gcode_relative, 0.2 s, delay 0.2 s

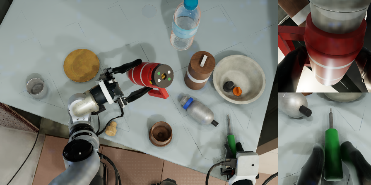R 261 -246 14, 90 18 -40, 20 -98 0, 18. L 386 7 116, 57 -82 9, 63 50 59, 59. Camera 87 -28 937, 30 4 -95, 15 -99 0

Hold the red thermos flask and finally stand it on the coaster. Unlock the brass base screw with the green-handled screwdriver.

T1 G91 G1 X-0.1 Y-0.3 Z0.4 A0.0 B-0.2 C0.0 S38.2
T2 G91 G1 X0.0 Y0.0 Z0.0 A0.0 B0.0 C0.0 S46.2
